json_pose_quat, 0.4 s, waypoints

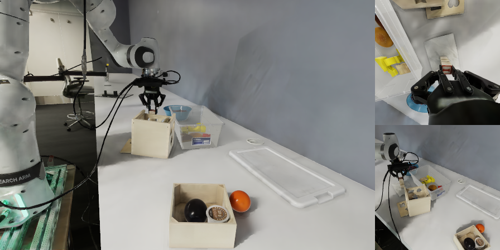R 482 327 95, 3 4 -100, -85 52 -1, 30. Camera 225 -662 366, 40 86 -32, 91 -41 3
{"arm": {"position": [0.482, 0.327, 0.095], "rotation": [0.023, -0.490, 0.872, 0.010], "gripper": 0.030}}

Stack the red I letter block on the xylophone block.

{"arm": {"position": [0.482, 0.326, 0.093], "rotation": [0.021, -0.490, 0.872, 0.007], "gripper": 0.043}}
